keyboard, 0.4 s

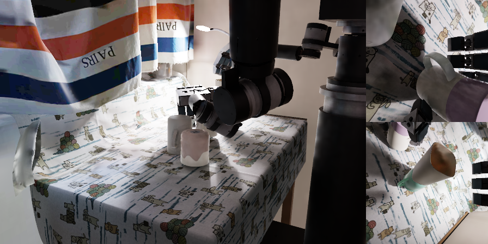R 190 165 1282, -28 95 -16, 8 -14 -99, 114, tips -110 -42 144, -160 -172 131, -135 -194 130, -108 -212 123. L 82 317 1133, 19 98 5, -69 10 72, 53, tips -107 56 138, -131 139 132, -90 139 134, -65 156 127. Camera 377, 0 26 96, 100 0 0

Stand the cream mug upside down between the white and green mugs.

L> d1 f17 x2
